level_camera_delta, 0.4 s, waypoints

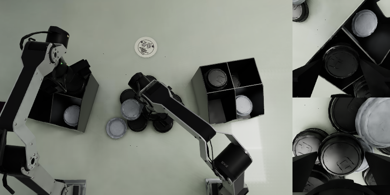R 31 808 143, 1 100 0, -71 1 71, 87. L -255 720 227, 0 100 0, -86 0 -51, 82. Camera 856, 1 97 23, 100 -1 0

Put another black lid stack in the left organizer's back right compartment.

R500500500500500501484 L500501499500500500506
